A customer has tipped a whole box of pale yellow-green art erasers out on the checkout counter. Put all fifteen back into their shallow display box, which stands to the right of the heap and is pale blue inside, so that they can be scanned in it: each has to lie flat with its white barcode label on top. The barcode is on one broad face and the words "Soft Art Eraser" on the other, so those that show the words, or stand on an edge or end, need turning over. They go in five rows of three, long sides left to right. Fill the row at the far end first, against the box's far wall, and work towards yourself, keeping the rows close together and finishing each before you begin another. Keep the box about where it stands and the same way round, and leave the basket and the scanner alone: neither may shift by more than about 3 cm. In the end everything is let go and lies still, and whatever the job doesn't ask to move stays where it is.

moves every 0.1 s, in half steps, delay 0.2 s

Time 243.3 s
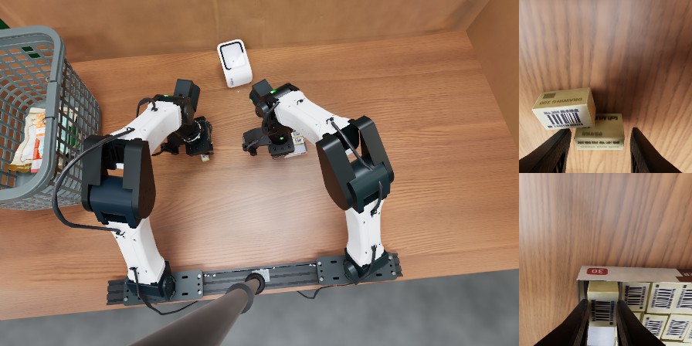C571 R516696338502600499481502598019 L467697343525597505484499599042

L500500500500500500491
L500498500500500500494
L500498500500500500494
L500498500500500500494
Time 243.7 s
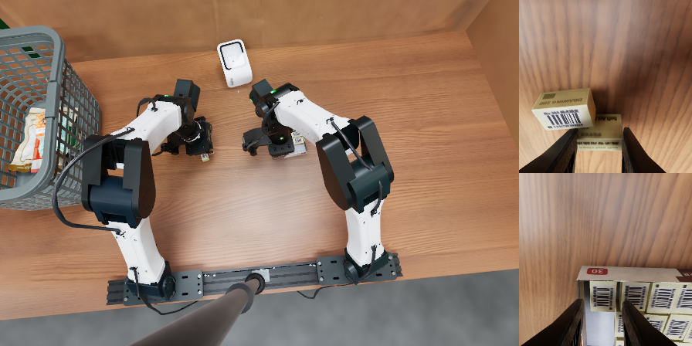C571 R516696338502600499481502598028 L467697343525597505484499599031

L500498502500500500504
R491462514508500504500 L493464512506496500500
R485424525516500509500 L485430523512494499500
R495418522517500513500 L485402521512494499500
R507422512519498515500 L487378521514496499500
R512444505513498511500 L491396522514496499500
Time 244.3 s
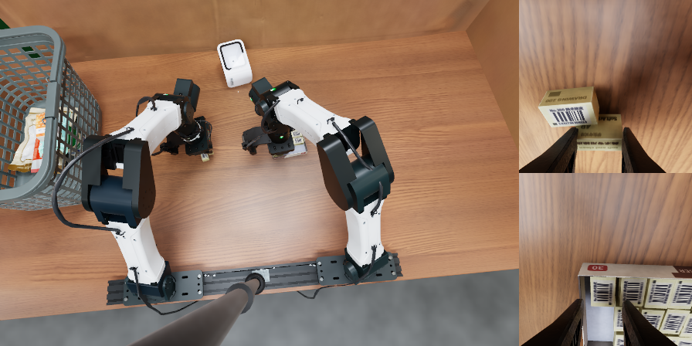C571 R516691339501600501481499598028 L466694342525597503484501599031

R503462476513488513514 L499412516508502492500
R494470460519480517514 L502426500497508486500
R495462448521474519508 L523424487497518480500
R491450445523472521500 L545426482503526474500
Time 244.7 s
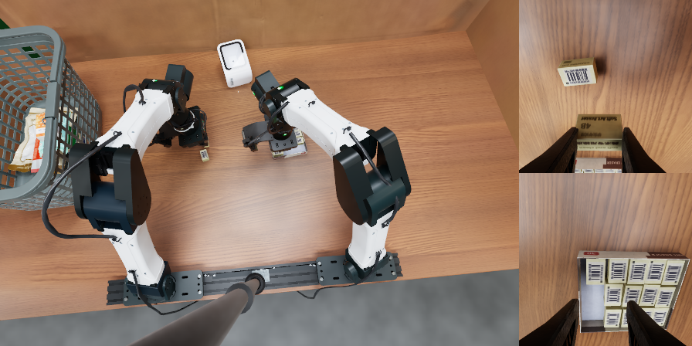C571 R517685337496599510477489597041 L465682342527596501484503599031

R489458449519474521500 L553436475503530474500
R491464447517474519500 L562436467505532472500
R491466445517474519500 L574432462507536470500
R493468450517476519500 L568434461507532472500
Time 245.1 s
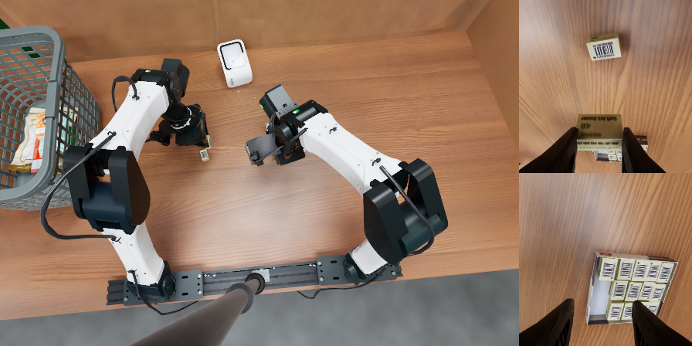C571 R516678330485596522467474591041 L470676338536593493496509599031

R491464449519474519500 L568432457507532472500
R491466445519472519500 L568432453505532470500
R491470449517476517500 L562438457505528472500
R491468449519474517500 L564438455505530470500
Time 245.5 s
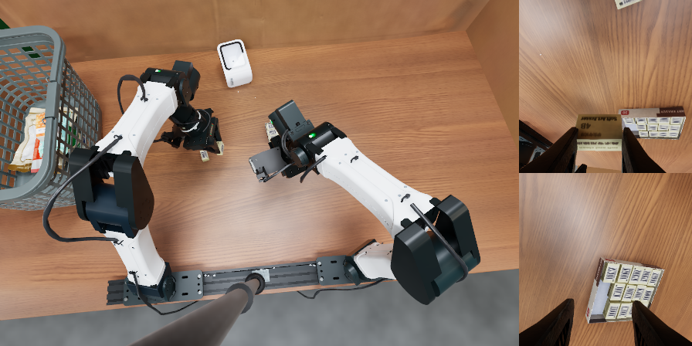C571 R516673322474592531459461582041 L480672330545588483514512598031

R491468447521472519500 L567438449504532468500
R492474454517476515500 L558440457505528470500
R490470451517474517500 L564452455502528468500
R491470447521470517500 L569462449494528468500
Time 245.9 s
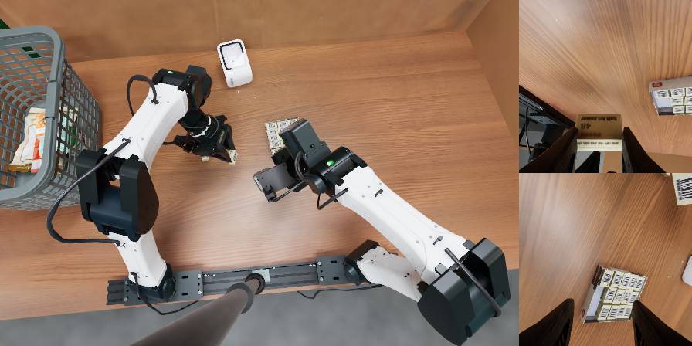C571 R515668315463585538453448571041 L489668322551581472530514594031

R492476454517474515500 L558468457493524472500
R488478457517476513500 L554476455493522472500
R488484463515476513500 L546482454491520474500
R490488463513478511500 L545484448489520475500
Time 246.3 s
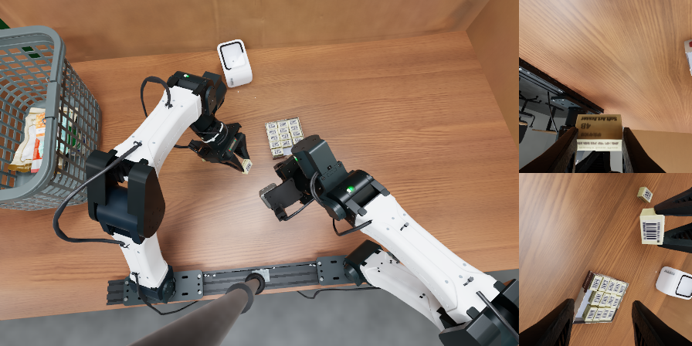C571 R515663309453578542449437559041 L497665315557573463543512589031

R490488469511480511500 L539490450489516479500
R487492475513482511500 L534500462491514478500
R485494481515482513500 L529504471493510478500
R487496483513484511500 L527506479495508476500
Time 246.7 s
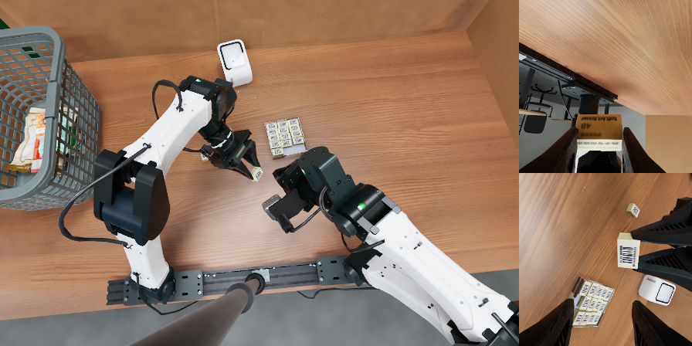C571 R514660305446571544448430549041 L502663309559567455553510584031

R489500483512484509500 L527504483495508478500
R491502486508486506500 L523502485497506482500
R491508490504490504500 L516498491499504484500
R490514494500492502500 L510494497501500486500
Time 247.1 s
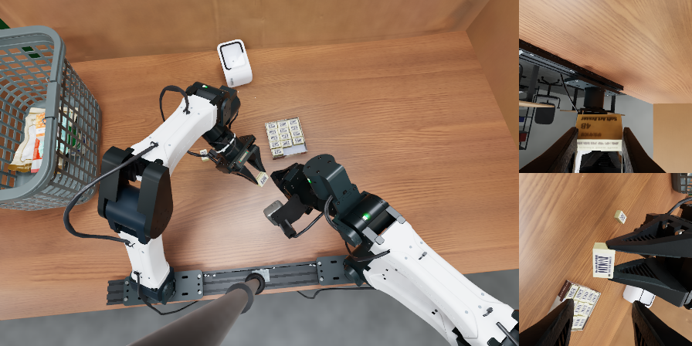C571 R512659304440565547448424539041 L505665307563561451557506582031

R490518498498494502500 L508492500503500486500
R492520498496494500500 L506494500500498490500
R494516494496494500500 L504492498500498492500
R496512494496494502500 L504494496498498494500
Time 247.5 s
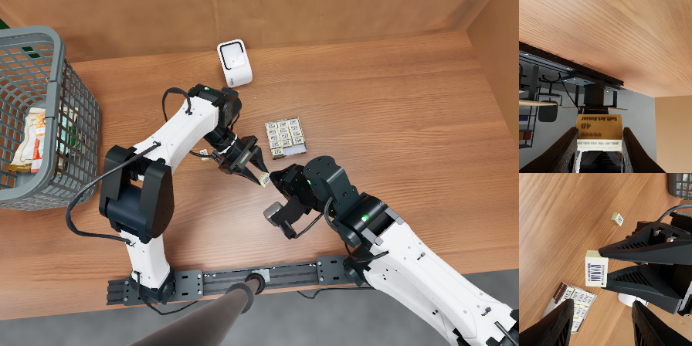C571 R511660304439565546447424538041 L506665307565559452558502581031

R496508494 L504492496498500494500
R496508494 L504492496
R496508494 L502492496
R498506496 L502494496
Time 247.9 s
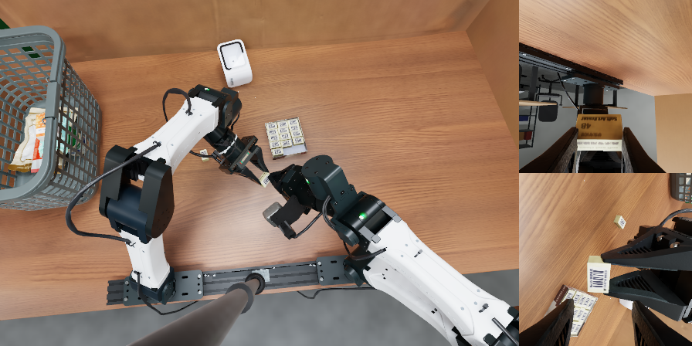C571 R511661304439565545447424537041 L507665307566558452558501581031

R498504498 L500496496
L500496498
L500496500
hold
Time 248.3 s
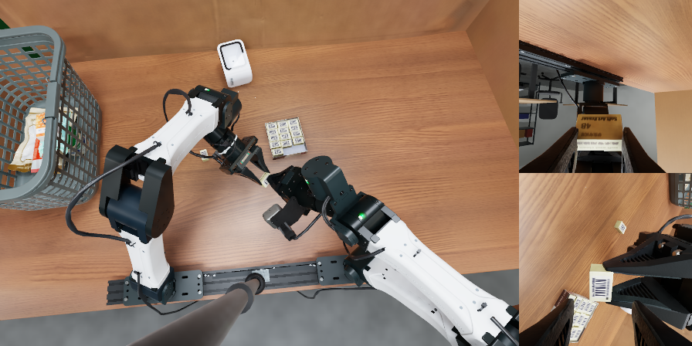C571 R510662303437565543447424537041 L507665307567556452558501581031

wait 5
R498508504
R494514508
R492518510
R490516509
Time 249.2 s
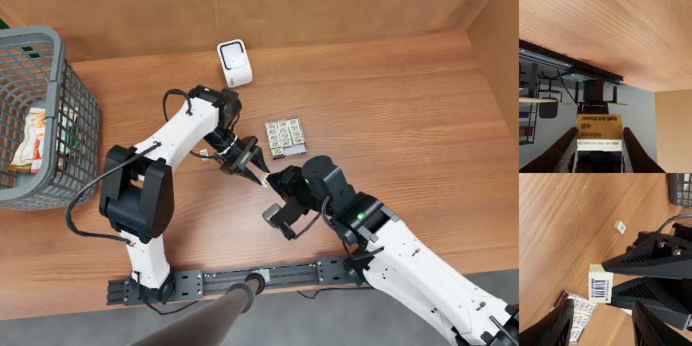C571 R510662304437564543447423537041 L507664306567556451558501581031

R492512506
R496508502
R498504500
hold
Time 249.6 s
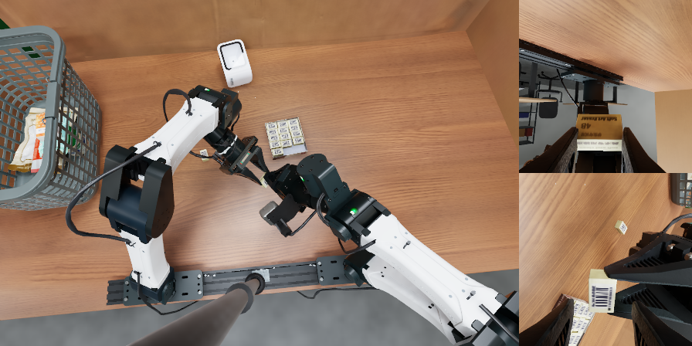C571 R508665305437565543447424537041 L507664306567556451558501581031

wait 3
R494504502
R492508506
R492512508
R492512504
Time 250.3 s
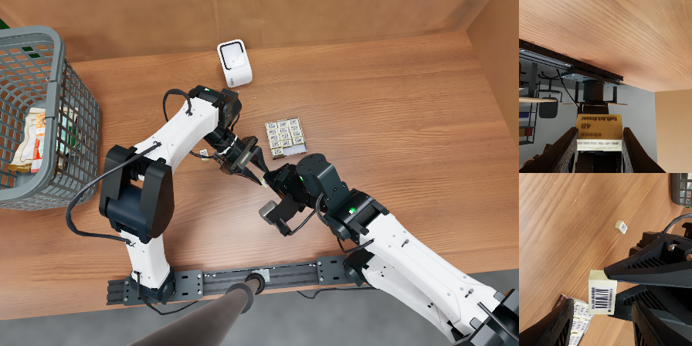C571 R508665306437564543447423537041 L507664306567556451558501581031

R496508500
R498504498
hold
hold
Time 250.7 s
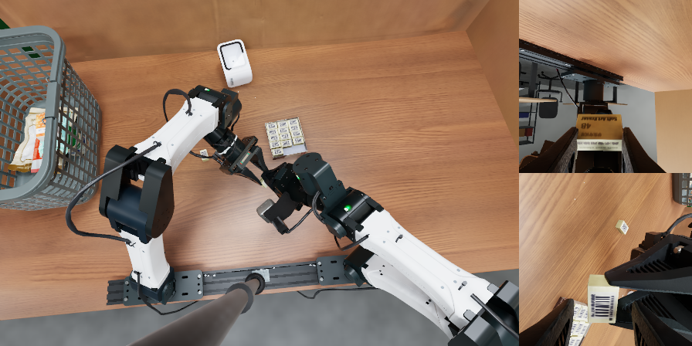C571 R507666307437565543447424537041 L507664306567556451558501581031

hold
hold
hold
hold
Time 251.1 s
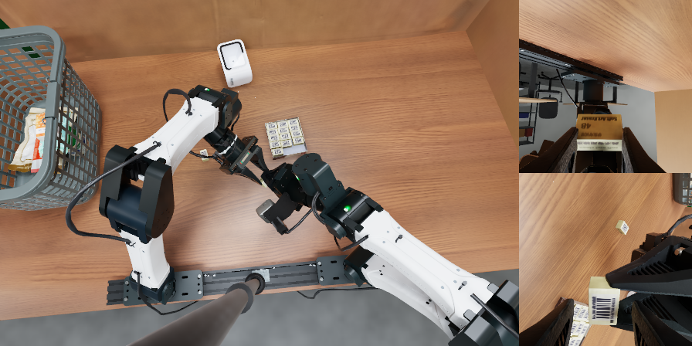C571 R507666306437565543447424537041 L507664307567556452558501581031

hold
R500500500500500500471
R500500500500500500471
R500500500500500500486
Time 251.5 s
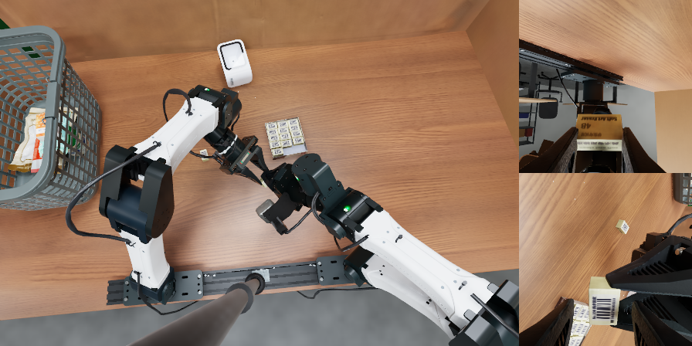C571 R507666306438565544447424538027 L507664307567556452558501581031

R500500500500500500494
R500500500500500500494
R500500500500500500494
R500500500500500500504 L500500500500500500522
L500500500500500500522
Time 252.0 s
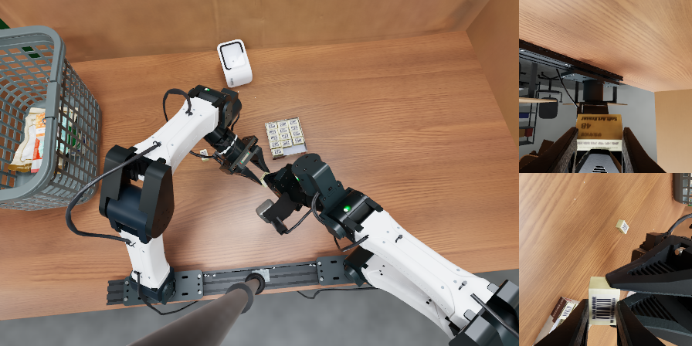C571 R507666306438565544447424538019 L507664307567556452558501581031

L500500500500500500513
hold
hold
hold
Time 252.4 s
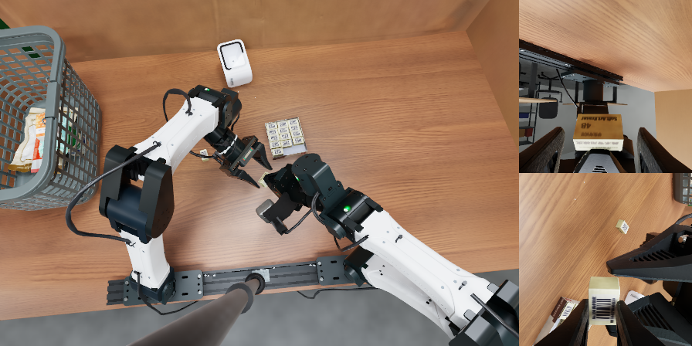C571 R507666306438565544447424538019 L507664307567556452558501581051

R504472506506504504500 L491480512506496498500
R507444512512506509500 L483460521512492497500
R513458515498510500500 L467468516518490497500
R515480519484514491500 L458488504520492497500
R516498541477524487500 L446508491524494499500
R521508559475534487500 L439522485526496501500
